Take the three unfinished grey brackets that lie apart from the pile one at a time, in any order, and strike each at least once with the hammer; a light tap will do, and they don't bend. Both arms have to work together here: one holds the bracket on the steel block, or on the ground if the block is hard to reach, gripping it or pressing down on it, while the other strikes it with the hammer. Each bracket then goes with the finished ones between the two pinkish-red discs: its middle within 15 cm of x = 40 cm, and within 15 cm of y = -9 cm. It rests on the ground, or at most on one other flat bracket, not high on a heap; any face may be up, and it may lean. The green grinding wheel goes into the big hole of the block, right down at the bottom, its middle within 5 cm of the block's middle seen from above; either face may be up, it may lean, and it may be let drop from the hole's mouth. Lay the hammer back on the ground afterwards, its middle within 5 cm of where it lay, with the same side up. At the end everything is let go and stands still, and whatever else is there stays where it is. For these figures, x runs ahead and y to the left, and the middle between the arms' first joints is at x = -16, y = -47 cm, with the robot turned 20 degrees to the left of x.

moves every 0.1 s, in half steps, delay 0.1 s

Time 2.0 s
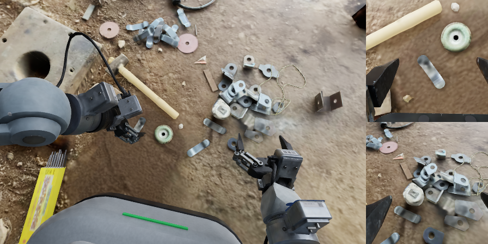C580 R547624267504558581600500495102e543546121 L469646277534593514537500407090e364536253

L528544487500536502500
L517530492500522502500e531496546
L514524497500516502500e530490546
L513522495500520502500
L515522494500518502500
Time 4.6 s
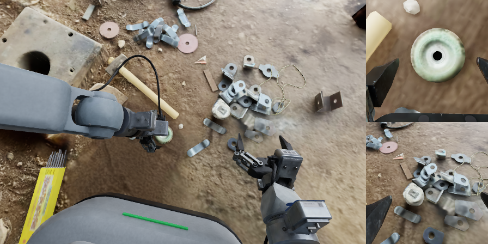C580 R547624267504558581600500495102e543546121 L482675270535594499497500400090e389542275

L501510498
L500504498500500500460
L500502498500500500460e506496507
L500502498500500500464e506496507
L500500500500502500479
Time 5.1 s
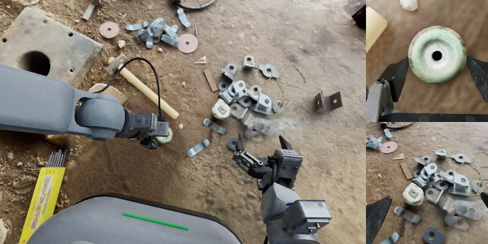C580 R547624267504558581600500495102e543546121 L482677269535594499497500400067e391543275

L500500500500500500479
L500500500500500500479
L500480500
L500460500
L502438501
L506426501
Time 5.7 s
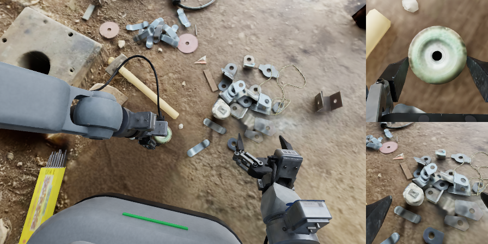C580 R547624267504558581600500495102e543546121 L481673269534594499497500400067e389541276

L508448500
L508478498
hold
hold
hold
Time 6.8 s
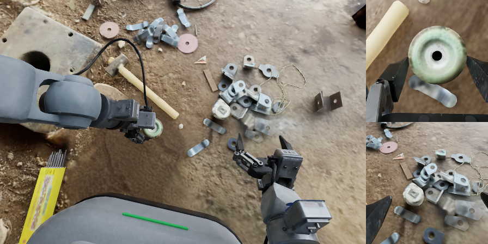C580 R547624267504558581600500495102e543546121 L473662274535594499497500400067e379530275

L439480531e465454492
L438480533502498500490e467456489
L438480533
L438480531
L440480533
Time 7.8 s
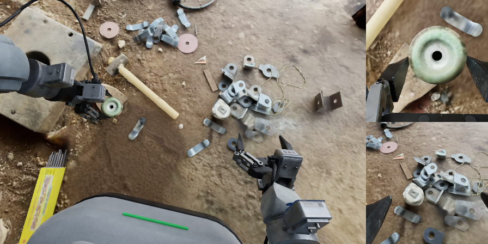C580 R547624267504558581600500495102e543546121 L442652289534594499499500400067e362513265

L435488536
L433490538500498502490
L431494537
L431496539500496500490
L429498539
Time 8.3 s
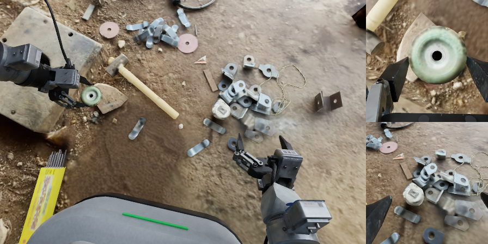C580 R547624267504558581600500495102e543546121 L426649297535594500500500400067e357508260

L427500538e487500478
L427500538e489502480
L429498537502496501490
L429498537
L428498536
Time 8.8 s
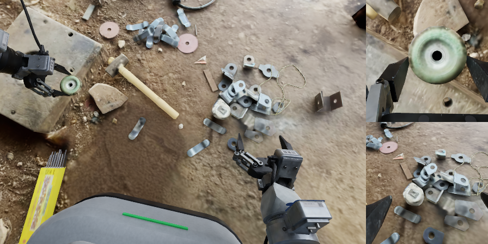C580 R547624267504558581600500495102e543546121 L408648306535594501503500400067e355508256

L427498540
L425498540500496502490
L427498540
L431498539
L431498539
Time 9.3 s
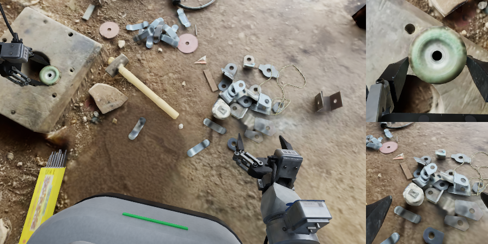C580 R547624267504558581600500495102e543546121 L392648315535594501504500400067e355508256

L429498537e505518503
L434508534500496502490e508524506
L443514530
L465514517
L474518512
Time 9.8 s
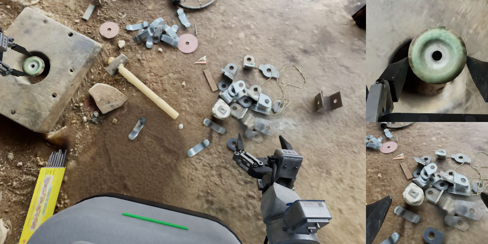C580 R547624267504558581600500495102e543546121 L378649322534594502506500400067e357512259

L481522509
L483524506
L483520506
L488512503
L492510502
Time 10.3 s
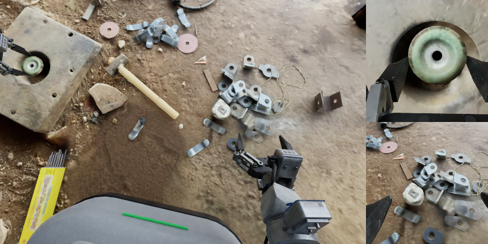C580 R547624267504558581600500495102e543546121 L375654324534594502506500400067e360516262

L494512501
L496516501
L494516501
L495514503
L497508503
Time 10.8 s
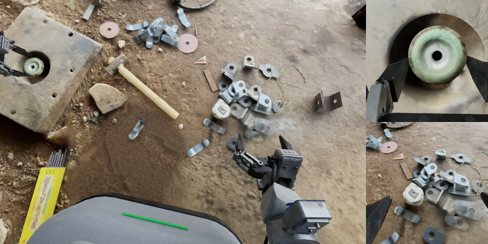C580 R547624267504558581600500495102e543546121 L373657324534594502506500400067e362519263

hold
hold
hold
hold
L502502500500500500514
L500500500500500500513
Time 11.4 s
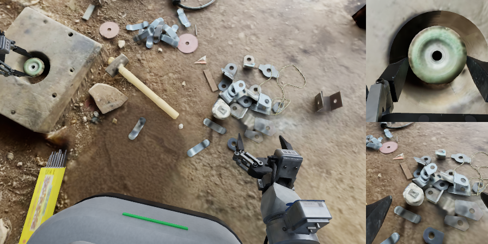C580 R547624267504558581600500495102e543546121 L373657324534594502505500400068e362519263

L500500500500500500511
hold
hold
hold
hold
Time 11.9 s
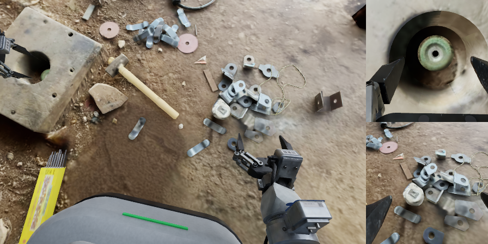C580 R547624267504558581600500495102e543546121 L373657324534594502505500400078e361518263

L502480500
L506462499
L520442499
L537436499502502500500
L562450500507508503500
L573468497510514506500
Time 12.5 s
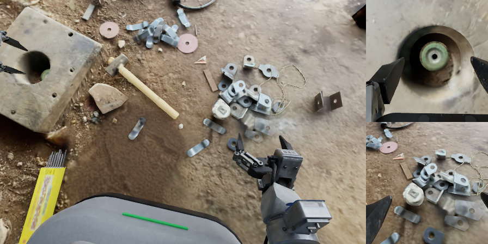C580 R547624267504558581600500495102e543546121 L377646324532595504505502400078e357511258

L585486494514518507469
L579496494515520511469
L577500488515520511477
L578498492515520511494e496504491
L575500488515518511500e499508494
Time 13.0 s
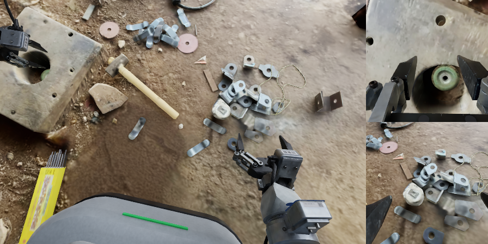C580 R547624267504558581600500495102e543546121 L394644324524597511489514402049e355507256

L578500492517518510500
L576502490515520513500
L580502489513520511500
L578502492515520511500
L574502493515520513500
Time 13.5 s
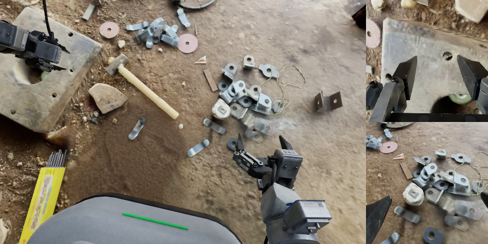C580 R547624267504558581600500495102e543546121 L413645324514596524470527409048e357510259

L573508489515520513500
L573514489513518511500
L567528486511516510500
L564534491512516509500e533544527
L557538489511516510500e537550524
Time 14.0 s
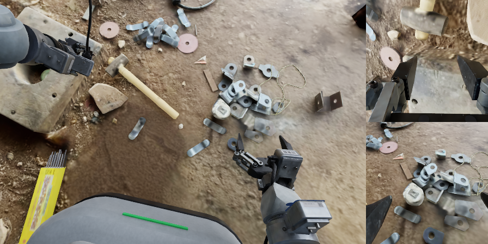C580 R547624267504558581600500495102e543546121 L429649324508593535453534419048e364516267

L553536489510512508500
L533522498508508506500
L524520496505506505500
L520518499506506507500
L526520496505506505500
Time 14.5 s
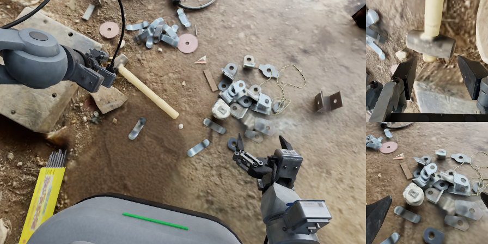C580 R547624267504558581600500495102e543546121 L440655323506591540445537425048e371524271

L518516498505506505500
L508512498503504503500
L508508498503502503500e505518495
L509508502e505520495
L514510497502502501500
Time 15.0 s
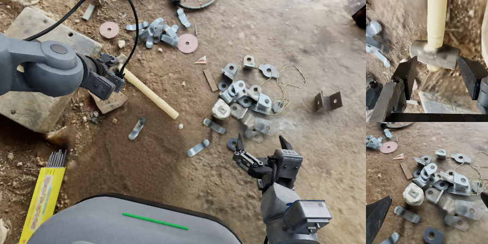C580 R547624267504558581600500495102e543546121 L443658322505590543441537428048e375528273

L513508501503504503500
L510508500
L504506499
Le496510491
Le496508491
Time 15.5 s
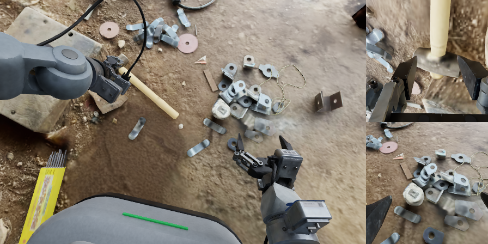C580 R547624267504558581600500495102e543546121 L446659322505590544440537430048e377530274

hold
hold
hold
hold
hold
hold
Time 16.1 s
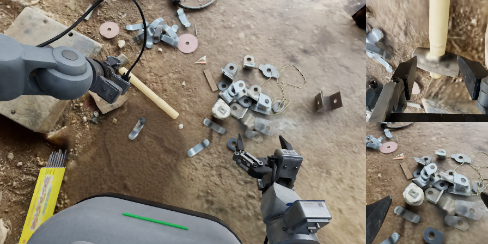C580 R547624267504558581600500495102e543546121 L446659322505590544440537429048e377532273

hold
L498516509
L495530515
L494540518
L496540517
L497528513e508526490
L498522511e505524488
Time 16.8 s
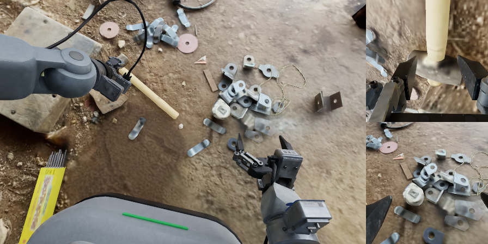C580 R547624267504558581600500495102e543546121 L444667326504590544439537430048e380536273

L502522508
L504520509
L504516509
L503510505
L503510503
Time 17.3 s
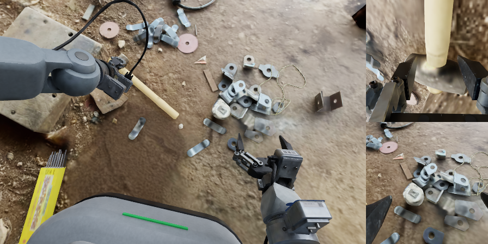C580 R547624267504558581600500495102e543546121 L444671328504590544440537429048e381539271

L505512505
L505514505e504518489
L503510503e501518487
L504508501
L504502501502502500460
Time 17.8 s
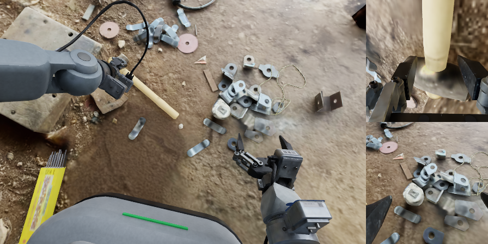C580 R547624267504558581600500495102e543546121 L444674329504590544440537429048e382542270

L504500501502502500460
L503502497500500500462
L503500497500500500473
L503500497500500500473
L501500498500500500473
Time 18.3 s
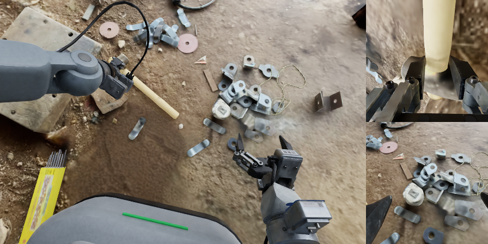C580 R547624267504558581600500495102e543546121 L444674329504590544439538430028e382542270

hold
hold
L503500497
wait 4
L502482500501502496490
L504464499504504493490
L504438507509506488490
Re527496502 L507420521514508482490
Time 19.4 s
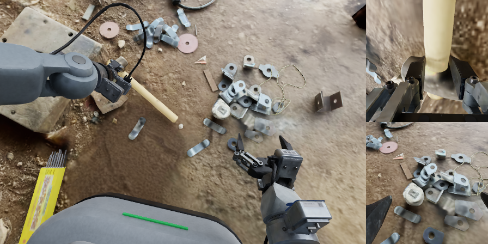C580 R547624267504558581600500495102e544546121 L444670326509589544439540431028e377539267

Re531496503 L512422524519510475490e438468457
L514428525522512470490e443476450
L510442516521512468490
L505448513522514470490
L504448518524514470490
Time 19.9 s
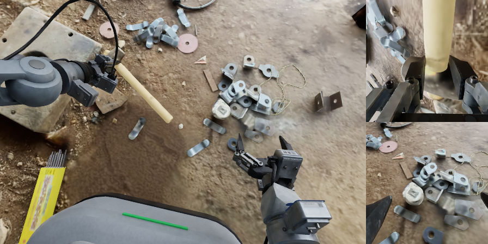C580 R547624266504558581600500495102e547546121 L445657327531579553444561444028e365533258

Re515498503 L505446519523512468490
R497502503492498500460e525504509 L501448520524512470490
R493506504484494500460 L497448521522512470490
R488504509477490499460 L497448521522512470490
R486506511471488499476 L495448524524512470490
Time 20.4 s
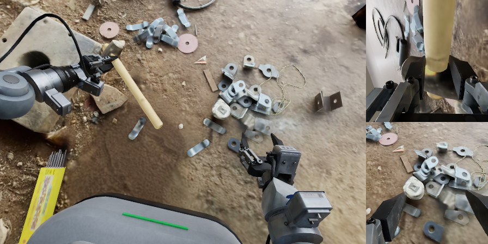C580 R546626266503565576600500497067e553547125 L447647327557557559458582461028e360531252

R483502516467488498487 L495454522521508475490
R484500518467488498495 L494464520516506482490
R484500518469486497500 L504472518494494473490
R490514502461480493500e771430724 L505476519473480463490
R495524497461476491500e703426715 L505478519453468449490
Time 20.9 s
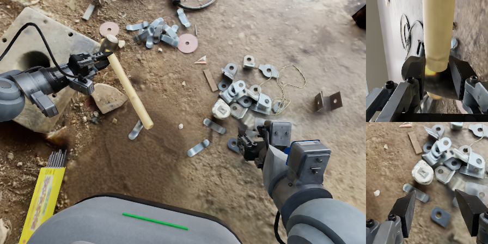C580 R540627270495583556600502506049e580551145 L445642327569542560477590463028e360533250

R508528498465476490500e640426693 L506478517440460438490
R515532511484472492500e573444616 L506478517435458435490e494512477
R499538513498466499500 L506476517435458433490e494512475
R499552502502464501500 L509472519436458431490
R500554502502464501500 L507472519437458433490
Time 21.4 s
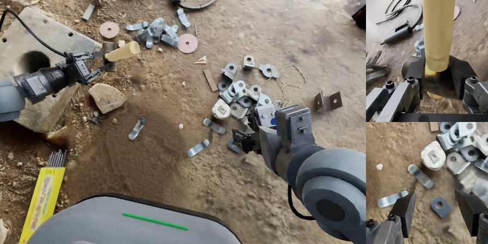C580 R538636271484591539594502534049e608537179 L445642327568542560545540420028e359535246

R502554501502464501500e517476539 L507476519435458433490
R501552506505466503500e516480541 L506474517437458433490
R505554505507464503500 L507474519437458433490e497516472
R503556503505464503500 L504478518435458435490e498520467
R503554503504464501500 L505476519435458435490
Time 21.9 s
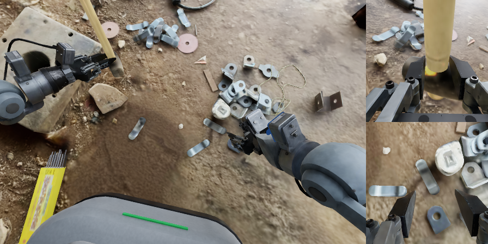C580 R537649272468588536577502564049e611534186 L445643327568542560573455448028e359537242

R501548506504468501500 L505474519443462440490
R503534503502480501500 L509474519468476460490
R503528503502484501500 L504478518472480468490
R499526504502482501500 L502480518467478465490
R499526504502484501500 L505476519474478467490e500510484
